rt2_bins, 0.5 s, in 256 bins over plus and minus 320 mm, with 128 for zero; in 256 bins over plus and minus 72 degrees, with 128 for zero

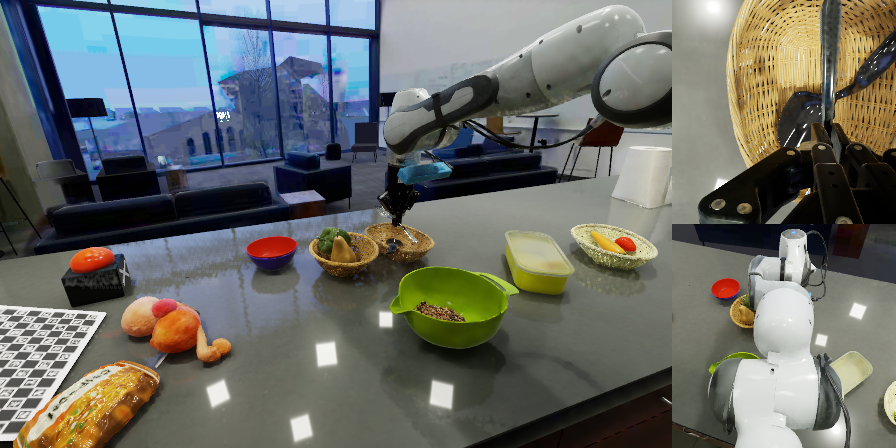R 763 142 99, 9 1 -100, -10 100 0, 7. Camera 3 588 416, 89 -31 -35, -34 -94 -4

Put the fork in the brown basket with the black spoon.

0 128 128 118 128 128 128 254
